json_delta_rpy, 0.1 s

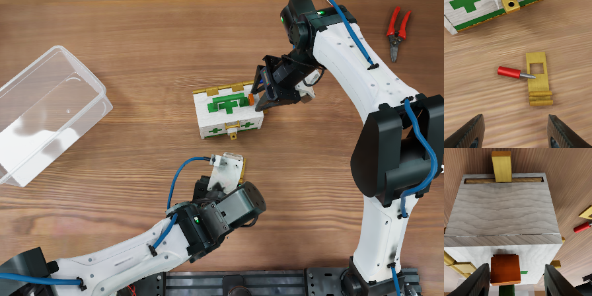R 395 -60 105, -12 50 -86, -98 -17 5, 40. L 214 19 65, 60 -16 -78, -25 -97 0, 45. Camera 62 27 786, 31 0 -95, -2 -100 0

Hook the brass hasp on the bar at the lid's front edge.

{"right": {"position": {"x": -0.2, "y": -2.8, "z": 6.5}}, "left": {"position": {"x": -1.0, "y": -6.6, "z": -2.3}, "rotation": {"roll": -0.1, "pitch": -0.8, "yaw": 0.3}, "grip": 0.48}}
